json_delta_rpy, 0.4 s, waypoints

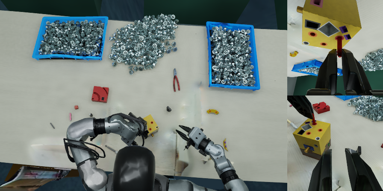R 236 -152 150, 53 77 -35, 82 -57 0, 16. L 262 -2 127, 41 -28 -86, 57 82 0, 6. Camera 42 -8 1158, 31 1 -95, 7 -100 1

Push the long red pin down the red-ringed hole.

{"right": {"rotation": {"roll": 0.0, "pitch": 0.0, "yaw": -0.1}, "grip": 0.19}, "left": {"position": {"x": -0.8, "y": -0.1, "z": -11.1}, "rotation": {"roll": 0.3, "pitch": 0.0, "yaw": -0.1}, "grip": 0.00}}
